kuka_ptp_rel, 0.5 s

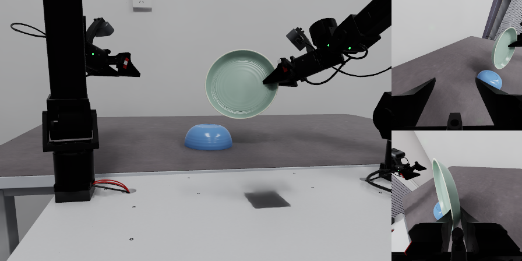R joints 11 65 34 3 -35 -1, 310 -146 173, 60 69 -40, 65 -71 -27, 12. L joints 12 85 53 -8 55 35, 385 242 192, 60 -71 -38, -76 -65 0, 92. Camera -495 183 196, 97 -15 -19, -16 -99 1

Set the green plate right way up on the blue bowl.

R: PTP_REL {A1 10.27, A2 2.02, A3 -2.78, A4 5.50, A5 9.19, A6 24.29}
R: GRIP(0.5)
L: GRIP(92.5)
